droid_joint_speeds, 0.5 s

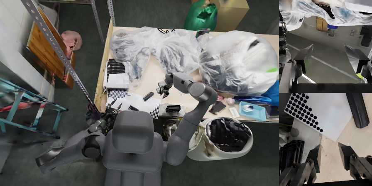R joints 62 65 -126 84 48 7 -53, 506 -199 126, -8 8 -99, 87 49 -3, 36. L joints 95 -30 -13 -120 140 27 4, 397 174 168, 87 -50 0, 49 86 -12, 62. Camera -109 -20 1342, 46 2 -89, 9 -100 2

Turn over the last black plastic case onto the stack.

[-0.19, 0.29, 0.11, -0.27, -0.05, 0.05, -0.06, 0.60, 0.00, 0.00, 0.00, 0.00, 0.00, 0.00, 0.00, 0.29]
